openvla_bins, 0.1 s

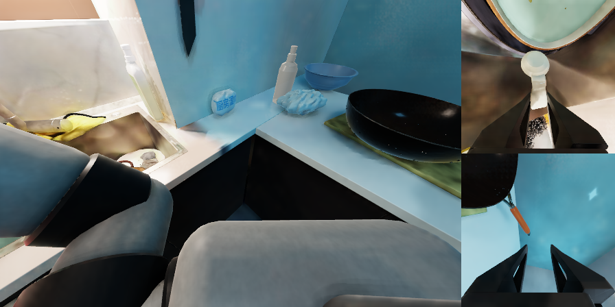R 596 -60 163, 86 -27 44, 4 -82 -57, 41. L -652 101 381, -66 55 52, -29 45 -85, 27. Base. Camera 311, 0 -70 -72

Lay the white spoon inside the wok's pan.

128 128 128 128 128 128 119 139 123 127 129 131 125 35 128 128 128
